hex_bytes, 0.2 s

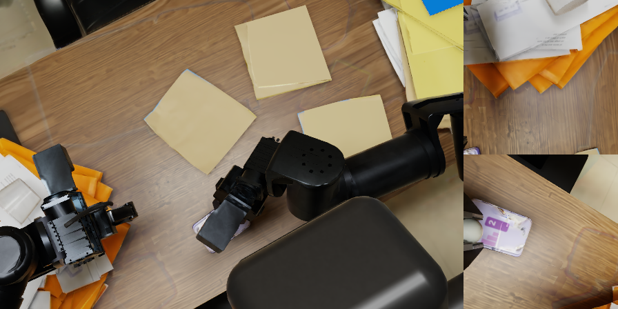R -4 1075 73, -23 94 -24, -82 -6 57, 25. L -230 1008 40, -3 100 5, 92 1 40, 107. Camera 1157, 0 99 16, 100 0 0

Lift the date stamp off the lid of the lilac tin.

67382672B77DB7489CE367FE8118077F47F67FB000
